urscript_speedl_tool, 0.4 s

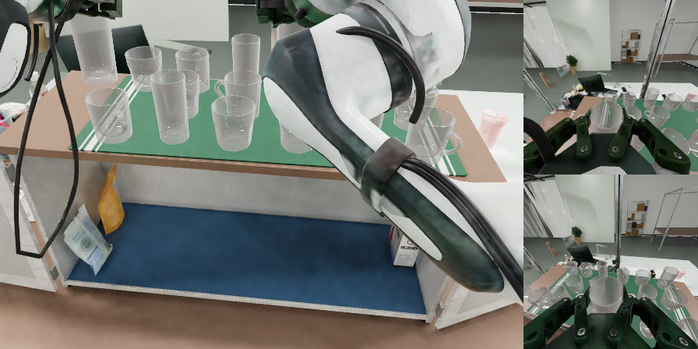R 57 202 646, -11 48 87, 99 0 13, 61. L -260 201 668, 0 44 90, 100 1 -1, 60. Camera 903, 1 61 79, 100 -2 0

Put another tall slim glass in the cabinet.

speedl(in_tool([-0.082, -0.035, -0.077, 0.00, 0.00, 0.00]), a=5) # right
rq_move(195) # right
speedl(in_tool([-0.086, 0.013, -0.079, 0.06, -0.01, -0.05]), a=5) # left
rq_move(195) # left
